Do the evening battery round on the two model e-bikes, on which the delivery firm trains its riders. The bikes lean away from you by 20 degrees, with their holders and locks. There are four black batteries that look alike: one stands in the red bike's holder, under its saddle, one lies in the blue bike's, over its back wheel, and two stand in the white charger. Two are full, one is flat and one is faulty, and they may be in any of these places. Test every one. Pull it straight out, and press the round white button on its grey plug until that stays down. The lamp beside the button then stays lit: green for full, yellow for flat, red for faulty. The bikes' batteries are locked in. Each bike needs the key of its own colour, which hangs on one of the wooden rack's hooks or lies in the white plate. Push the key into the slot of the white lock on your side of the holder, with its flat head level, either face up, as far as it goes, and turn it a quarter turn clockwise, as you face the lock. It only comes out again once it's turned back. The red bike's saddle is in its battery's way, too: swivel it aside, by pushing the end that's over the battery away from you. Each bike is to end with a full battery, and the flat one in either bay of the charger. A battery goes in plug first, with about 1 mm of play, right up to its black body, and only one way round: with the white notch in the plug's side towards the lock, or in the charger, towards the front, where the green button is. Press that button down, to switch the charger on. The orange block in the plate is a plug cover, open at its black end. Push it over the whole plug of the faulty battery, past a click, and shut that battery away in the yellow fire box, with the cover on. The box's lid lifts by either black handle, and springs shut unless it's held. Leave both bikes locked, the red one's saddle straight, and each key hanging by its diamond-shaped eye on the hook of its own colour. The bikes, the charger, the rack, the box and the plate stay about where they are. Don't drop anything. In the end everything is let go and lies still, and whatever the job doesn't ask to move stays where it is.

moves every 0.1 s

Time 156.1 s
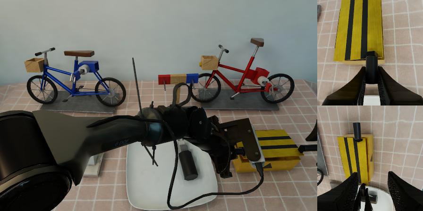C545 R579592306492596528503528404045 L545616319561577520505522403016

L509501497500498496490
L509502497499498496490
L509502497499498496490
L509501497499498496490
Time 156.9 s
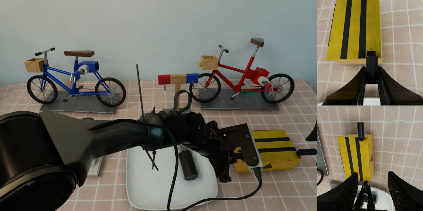C545 R579592306492596528503528404045 L545619318561577520505521402016

L508494499500498497490
L508494499500498497490
L507494500501499497490
L506495500
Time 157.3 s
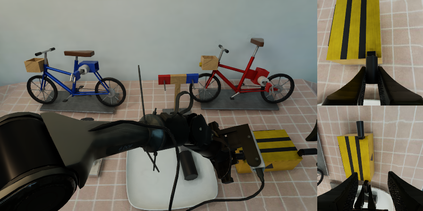C545 R579592306492596528503528404045 L546619318562576520507520402016

L505495501
L503496502
L501497502
L501497502
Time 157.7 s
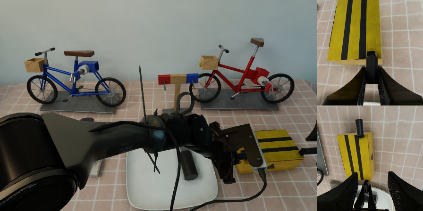C545 R579592306492596528503528404045 L547618318563575520507520402016

L501498502
L500498502
hold
hold
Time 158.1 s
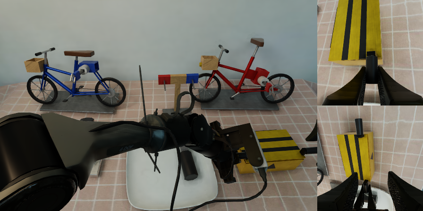C545 R579592306492596528503528404045 L547618318563575521507521402016

hold
L499500501500500500528
L499500501500500500528
L499500501500499500522
